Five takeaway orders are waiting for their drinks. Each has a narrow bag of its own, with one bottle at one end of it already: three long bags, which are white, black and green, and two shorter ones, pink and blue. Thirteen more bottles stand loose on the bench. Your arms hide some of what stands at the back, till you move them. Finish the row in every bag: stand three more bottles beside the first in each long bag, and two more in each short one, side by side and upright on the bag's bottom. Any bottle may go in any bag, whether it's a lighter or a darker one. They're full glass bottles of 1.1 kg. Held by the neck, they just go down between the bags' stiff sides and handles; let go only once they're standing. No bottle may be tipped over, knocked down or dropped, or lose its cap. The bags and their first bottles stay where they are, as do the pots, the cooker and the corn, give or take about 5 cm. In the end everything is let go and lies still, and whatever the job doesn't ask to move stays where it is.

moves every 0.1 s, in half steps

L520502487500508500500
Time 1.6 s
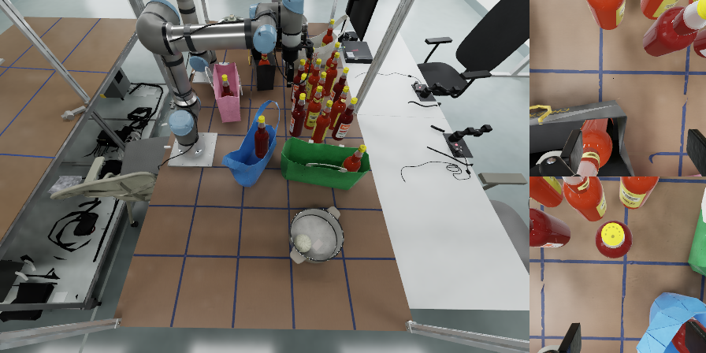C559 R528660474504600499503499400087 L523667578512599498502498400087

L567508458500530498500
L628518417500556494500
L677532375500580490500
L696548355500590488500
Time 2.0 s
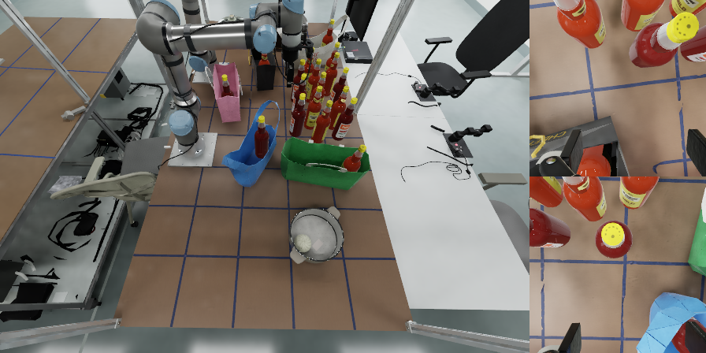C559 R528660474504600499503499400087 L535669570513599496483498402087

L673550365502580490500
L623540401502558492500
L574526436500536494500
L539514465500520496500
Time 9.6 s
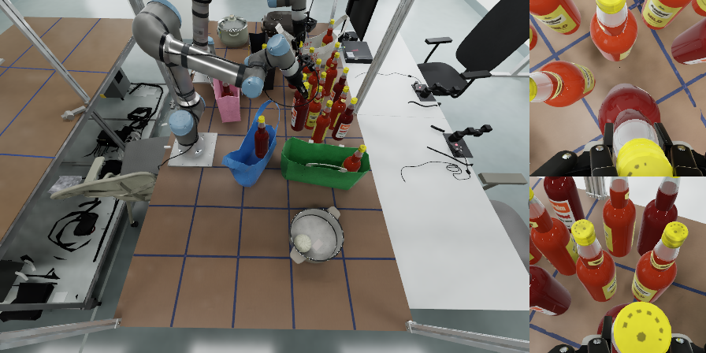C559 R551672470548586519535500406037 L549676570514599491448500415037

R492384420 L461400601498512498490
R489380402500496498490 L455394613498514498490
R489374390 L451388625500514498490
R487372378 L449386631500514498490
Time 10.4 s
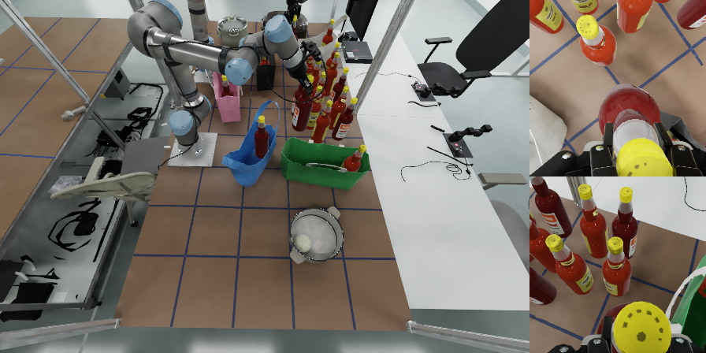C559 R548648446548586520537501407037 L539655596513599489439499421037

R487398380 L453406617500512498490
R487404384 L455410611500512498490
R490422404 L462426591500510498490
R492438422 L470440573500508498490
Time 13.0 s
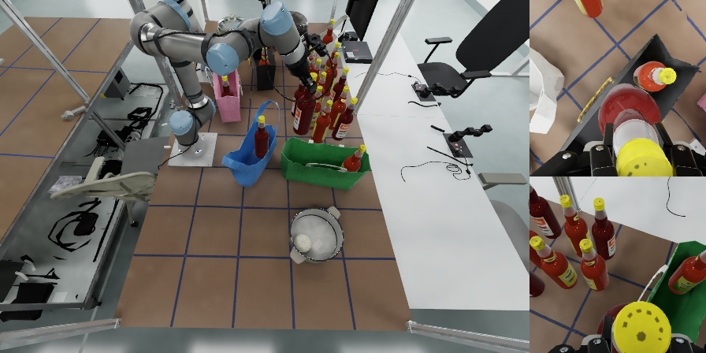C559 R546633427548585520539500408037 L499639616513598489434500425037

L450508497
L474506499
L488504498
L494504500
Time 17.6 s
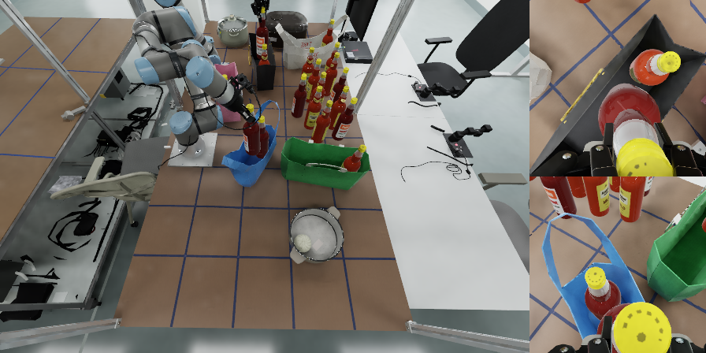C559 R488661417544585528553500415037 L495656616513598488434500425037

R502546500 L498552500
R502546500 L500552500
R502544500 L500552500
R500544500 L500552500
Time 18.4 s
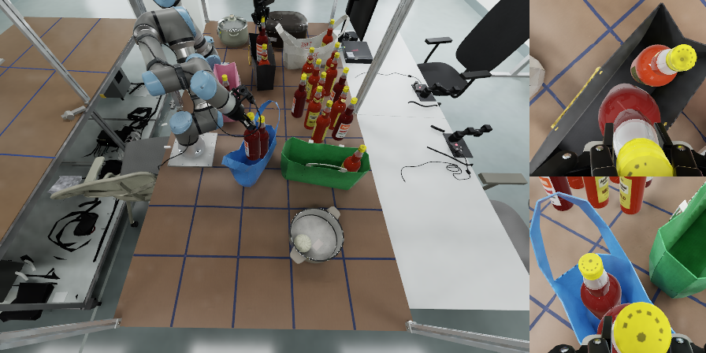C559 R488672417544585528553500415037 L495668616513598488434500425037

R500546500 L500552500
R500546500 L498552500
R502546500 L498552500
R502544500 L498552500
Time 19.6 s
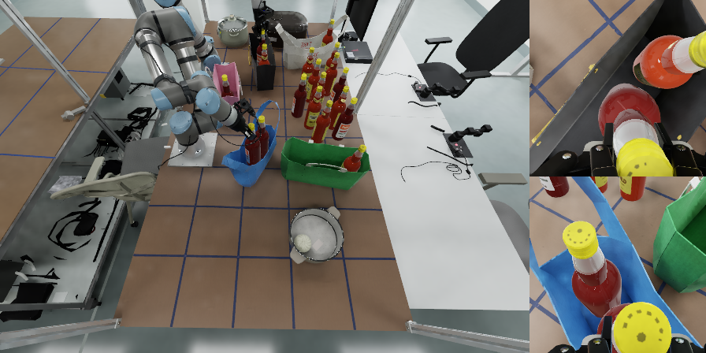C559 R488687417544585528553500415037 L495685616513598488434500425037

R502528500 L498532498
R502524500 L498530498
R502522498 L500526500
R502520500 L500524500
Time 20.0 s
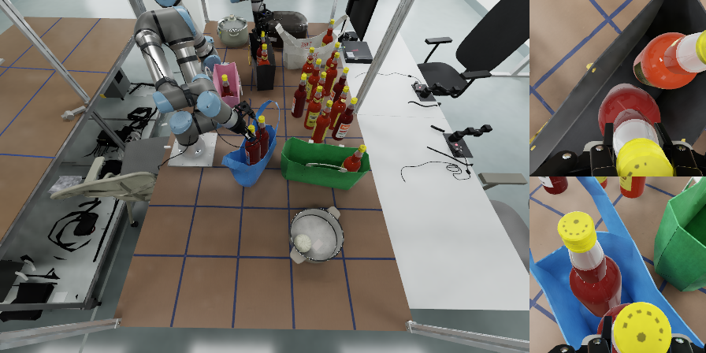C559 R488690417544585528553500415037 L495688616513598488434500425037

R500518498 L500522500
R500516500 L500520500
R500514500 L500518500
R500514500 L500516500
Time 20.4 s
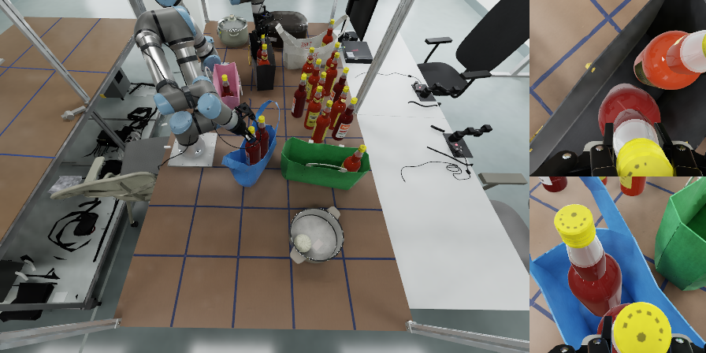C559 R488692417544585528553500415037 L495690616513598488434500425037

R500512498 L498516500
R502510498 L498514500
R502510498 L498514500
R502508498 L500512500
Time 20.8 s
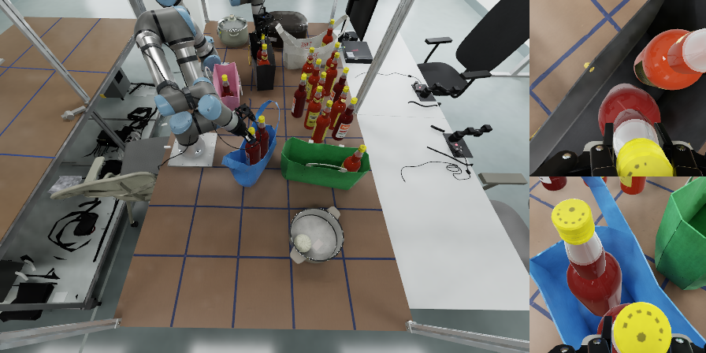C559 R488694417544585528553500415037 L495692616513598488434500425037

R500508498 L500512500
R500508500 L500512500
R500508500 L500512500
R500506500 L500510498
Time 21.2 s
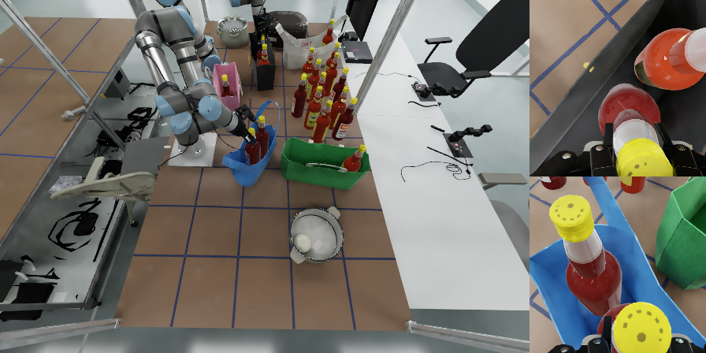C559 R488694417544585528553500415037 L495693616513598488434500425037

R500506500 L498508498
R502506498 L498508500
R502504498 L498508500
R502506498 L500508500
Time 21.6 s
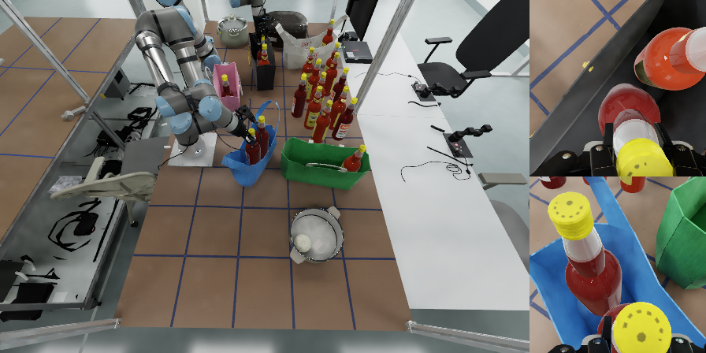C559 R488695417544585528553500415037 L495694616513598488434500425037

R500506498 L500508500
R500506500 L500508500
R500508500 L500508500
R498508500 L498508500
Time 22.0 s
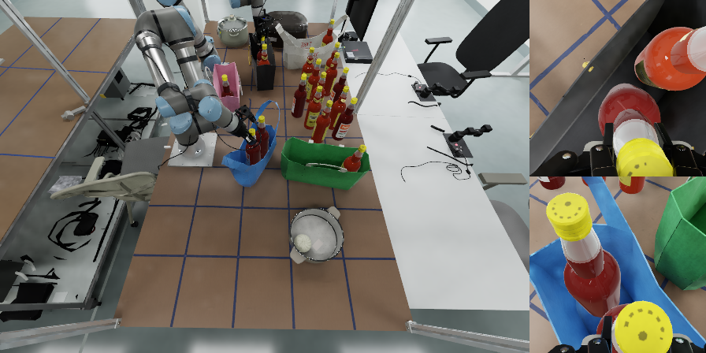C559 R488695417545585528553499415037 L495694616513598488434500425037

R498508500 L498506500
R496508500 L498506500
R496508500 L500504500
R496508502
R496508502
R496508502
R496508502
R496506502 L500502500
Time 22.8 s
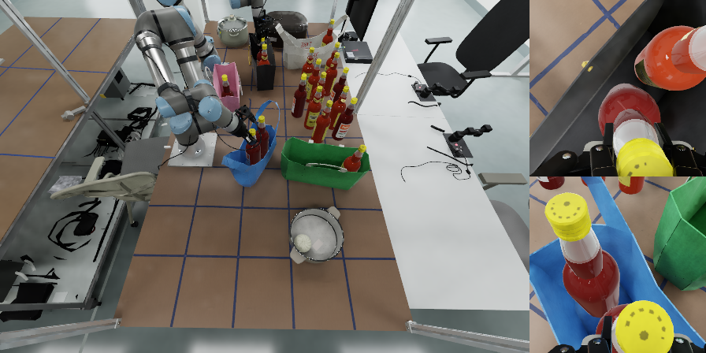C559 R489695417545585527553499415037 L495695616513598488434500425037

R496506502 L500504500
R496506502 L500504500
R496506502 L500504500
R496506502 L498504498
R496506500 L498504498
R496506500 L498504498
R496506500 L498504498
R496506500 L498504498
R496506500 L498504500
R496506500 L498504500
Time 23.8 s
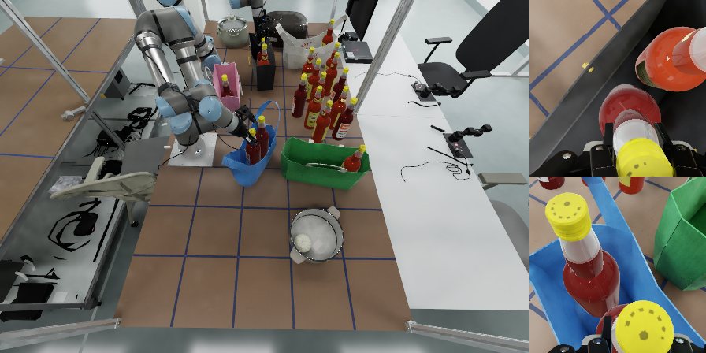C559 R489695417545585527553499415037 L495695616513598488434500425037

R496506500502500502528 L496504500500500500528
R496506500502500502528 L496502500500500500528
R496504500502500502528 L496502500500500500528
R496502502502500502528 L498500500500500500528
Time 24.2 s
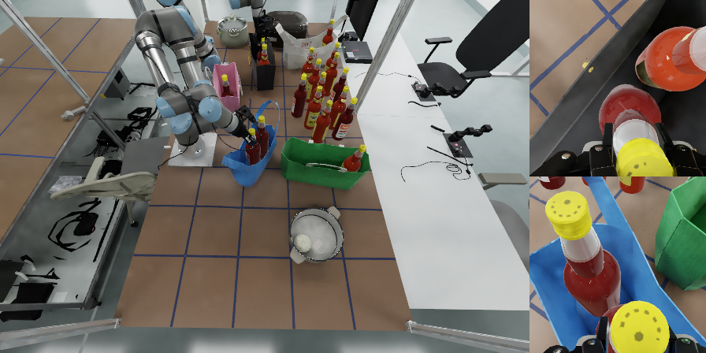C559 R488696417545585528553500415050 L495695616514598489434500425046

R502488504500500500522 L502488496500500502527
R508476506500500500508 L506476492500500500512
R518450512 L516454486
R526430517 L521436479
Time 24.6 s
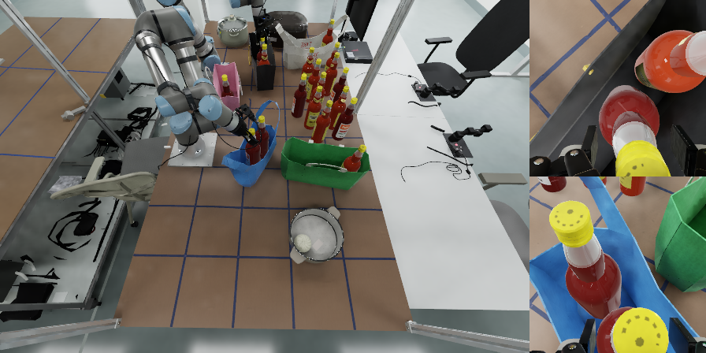C559 R489693418545585528553500415065 L495693615513598488434500425065

R539404525 L539414471
R549386531 L555398467498498500500
R555388537 L569400466
R559398540500500502500 L577406470496496498500
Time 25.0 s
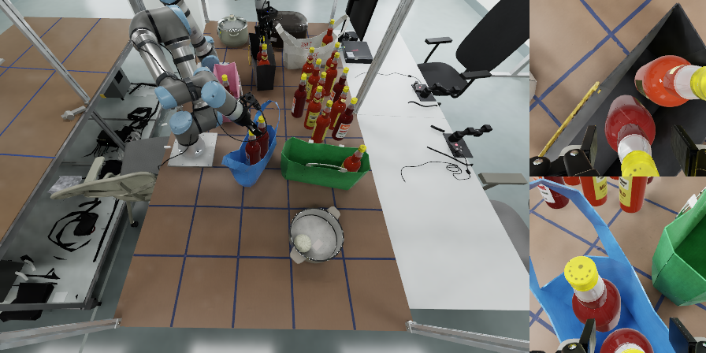C559 R495681421545585528553500415065 L501682612514598488434500425065

R553420537 L569426476
R547440533498500504500 L562442480498496498500
R535462523 L542462487
R522478513 L526476491
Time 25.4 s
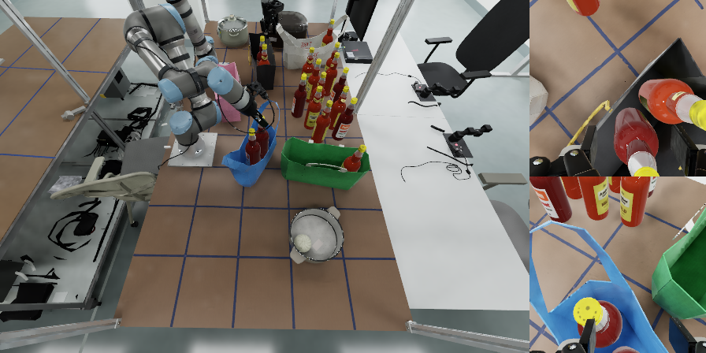C559 R500672425544585528553500415065 L509675609515598487435500424065

R512488508 L514486496
R506496502 L506494498
L502496498
hold
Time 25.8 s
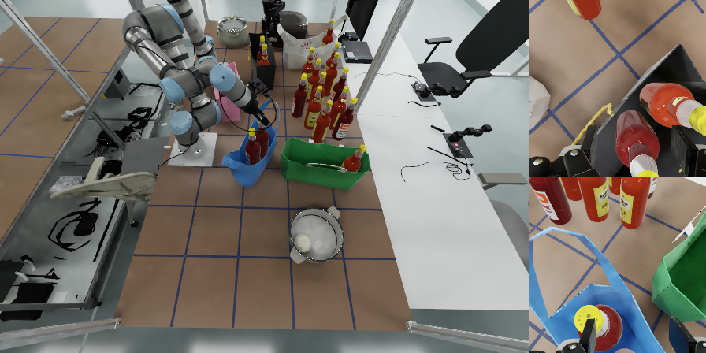C559 R501671426544586528553500415065 L510673609515598487435500424065

hold
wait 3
L514500500500496498500
L552496495498490494500
L608494485498480486500
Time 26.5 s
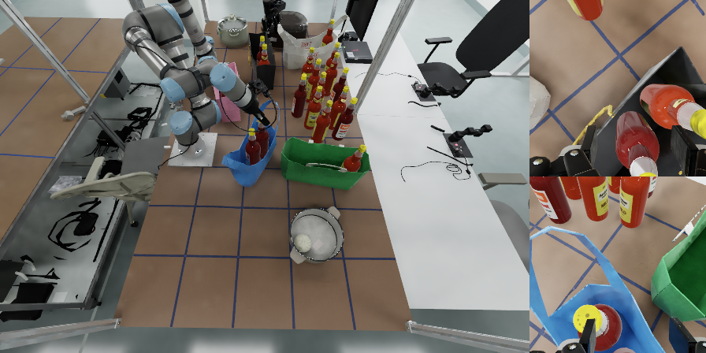C559 R501672426543586527553500415065 L512673609516598488437500423065

L667492470495468478500
L721492448491458470500
L754496427485452466500
L704498437487462472500
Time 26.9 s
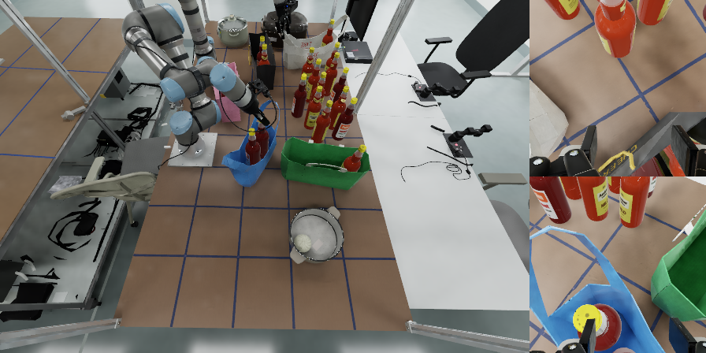C559 R501672426544586527553500415065 L535672604528595488450504414065

L706504423483462472500
L694510415481464472500
L680514411479466475500
L648514422481472478500
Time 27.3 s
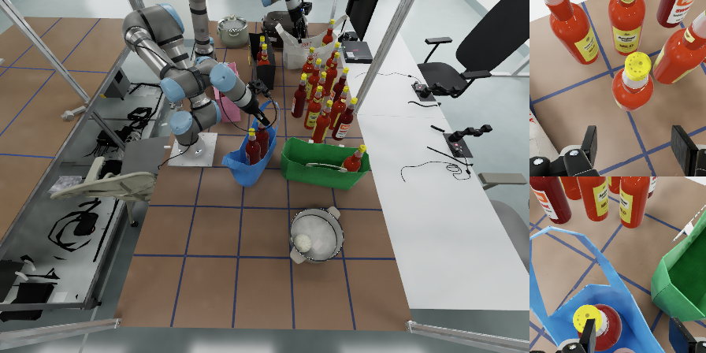C559 R501672426544586527553500415065 L559673595540591487464503407065

L601512443488482484500
L561508464492488490500
L531504479496494496500
L516502490
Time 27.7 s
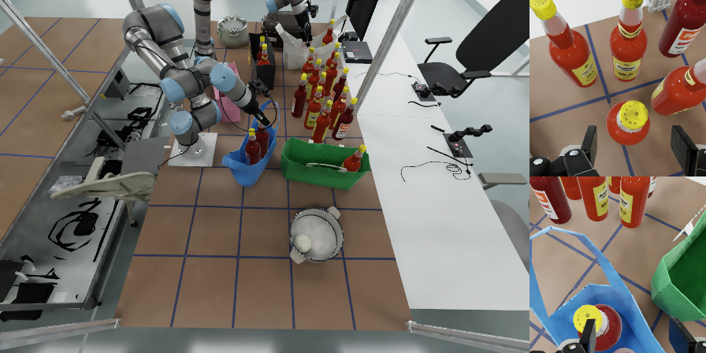C559 R501672426544586527553500415065 L568674589545588486470500405065

L508500496
L504500498
hold
hold
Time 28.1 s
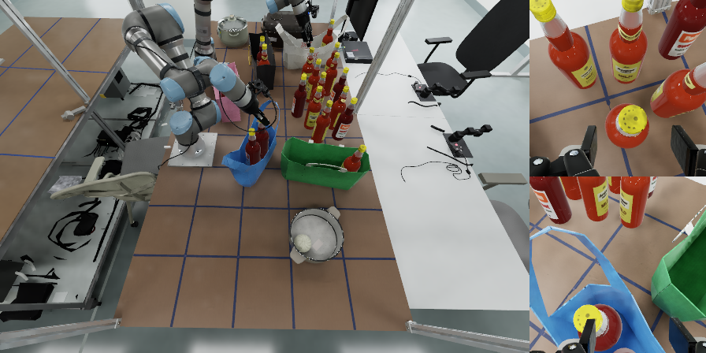C559 R501672426544586527553500415065 L569674589545588486470500404065

hold
R504498502
R514492504502502504500
R532484507502502510500
R556474513502504518500
R583466522501504524500
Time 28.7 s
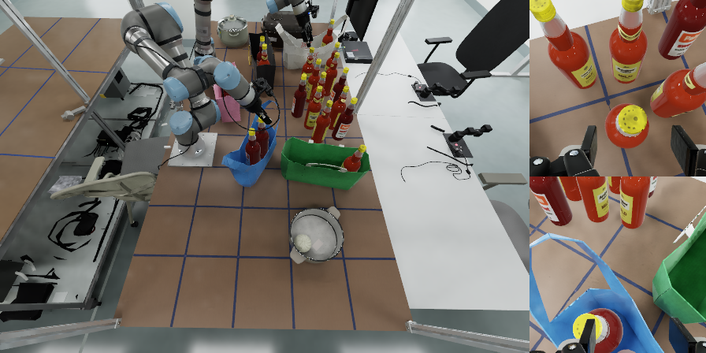C559 R505670427541587528552503415065 L569674589545588486470500404065

R613464535499506528500
R641466552497508532500
R670472576493510532500
R693482603489512532500
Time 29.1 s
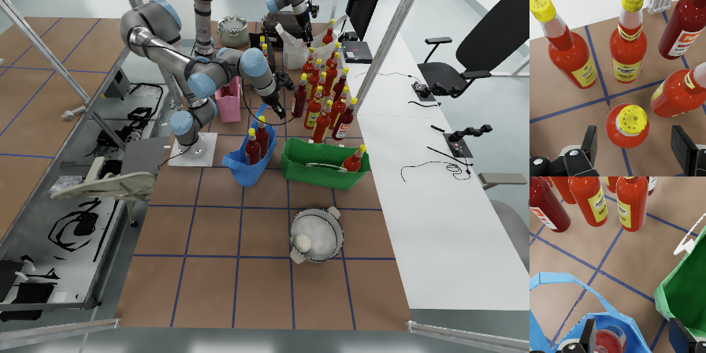C559 R520666432530592526549509413065 L569674589545588486470500405065

R710494635485514530500
R665500616489512522500
R668510642486514518500
R666522668484514514500
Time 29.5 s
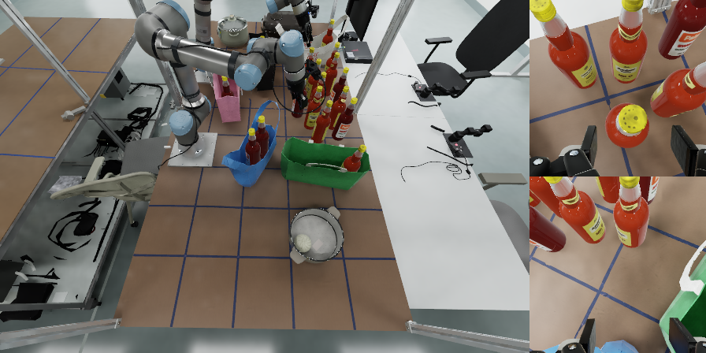C559 R542666447521596520543509410065 L569674589545588486470500405065

R671532700482516512500
R634528667486512508500
R625536681486512506500
R611540685486512502500
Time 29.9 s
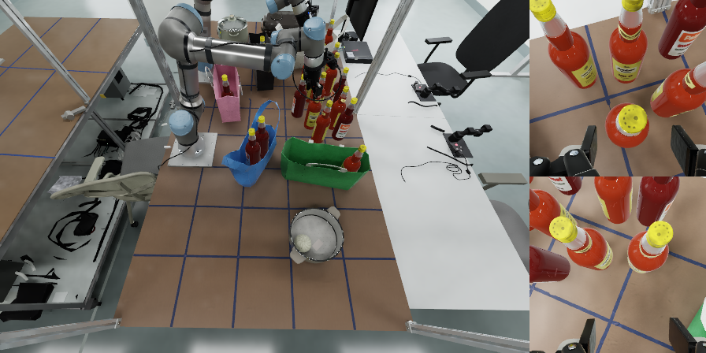C559 R559669468517598513538506408065 L569674589545588486470500405065

R599544689488512500500
R583542678488510498500
R562534642492508498500
R539524597494506498500
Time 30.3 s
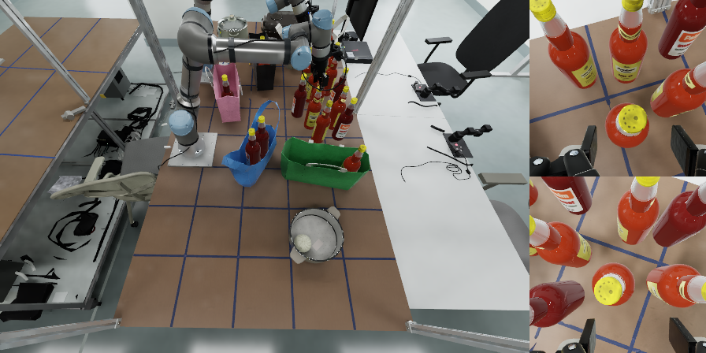C559 R569674488518598507534501406065 L569674589545588486470500405065

R523514557
R513508530
R506504514
R504502506
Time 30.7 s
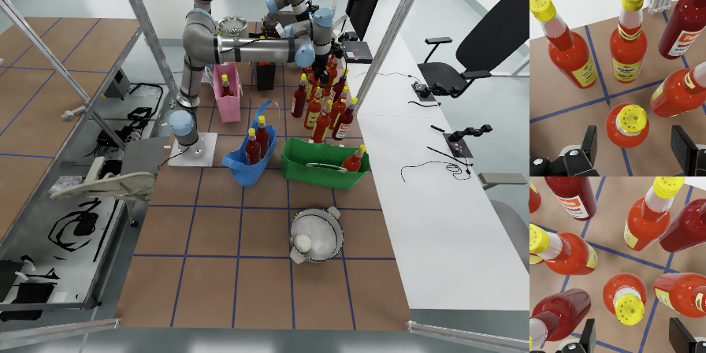C559 R571675494518598506533500405065 L569674589545588486470500405065

R504502502
R502500502
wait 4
R502512498 L502512500
R502522500 L506524498
R504534500 L508536496
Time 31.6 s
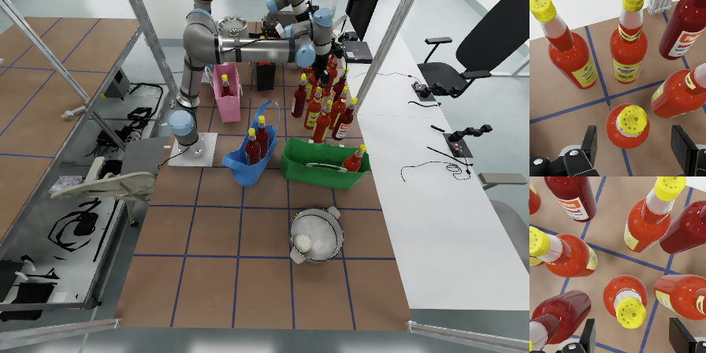C559 R572676494518598506532500405065 L569675589546588486470500405065

R504544500 L508546496
R504546500 L508548494
R504546500 L508546496
R504546500 L508548496
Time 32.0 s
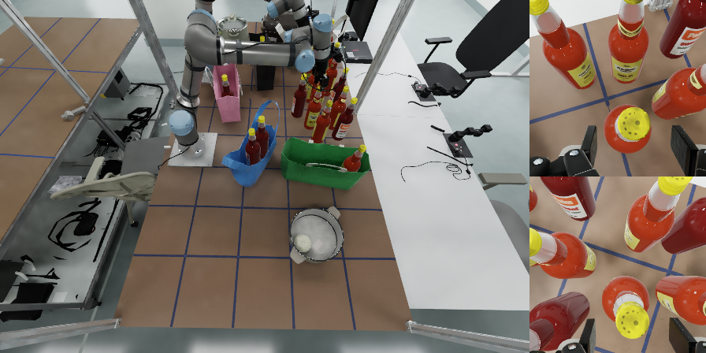C559 R573681494518598506532500405065 L570680588546588486470500405065

R504546500 L510548496
R504548502 L510550496
R504548502 L510550496
R504550502 L510552498
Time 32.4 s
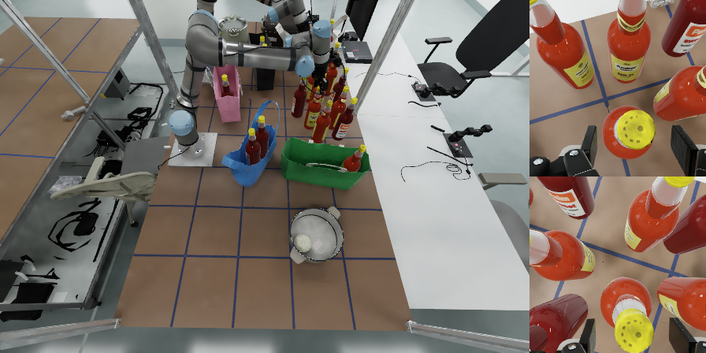C559 R573686494518598506533500405065 L572685588546588486470500405065

R504550502 L510552498
R502542502 L508542498
R502542502 L508542498
R502542502 L508544498
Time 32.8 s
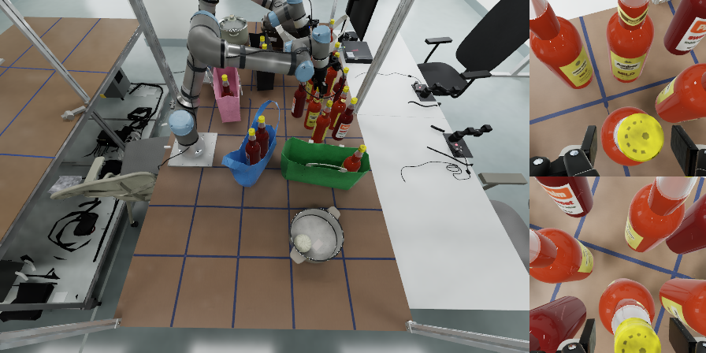C559 R574691495518598506533500405065 L573691587546588486470500405065

R502536502 L506540498
R502532502 L504534498
R502526500 L504526498
R500518500500500502460 L502518498500500500460
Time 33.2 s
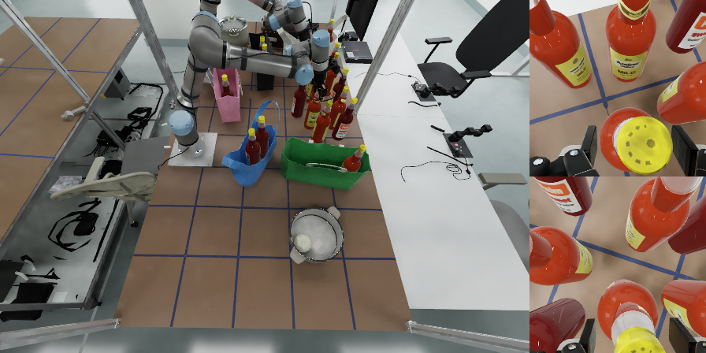C559 R574695495518598506533500405065 L574695587546588486470500405065

R500512500500500502460 L500512500500500500460
R498508500500500502460 L500508500500500500460
R498504500 L500506500
R498502500500500500460 L500504500500500500460
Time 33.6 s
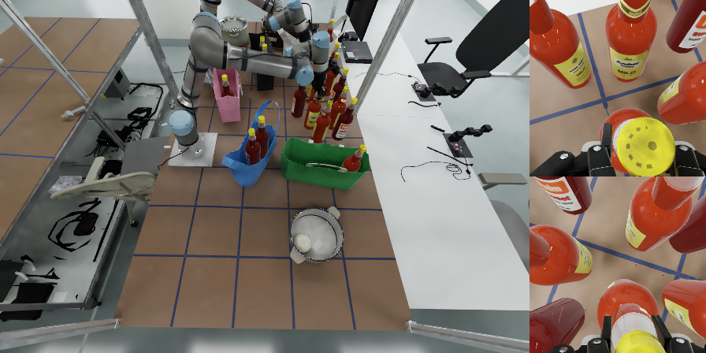C559 R574696495518598506533500405037 L574695587546588486470500405039

R500502500500500500462 L498504500500500500460
R500502500500500500462 L498504500500500500462
R500502500500500500462 L498504500500500500462
L498504500500500502462
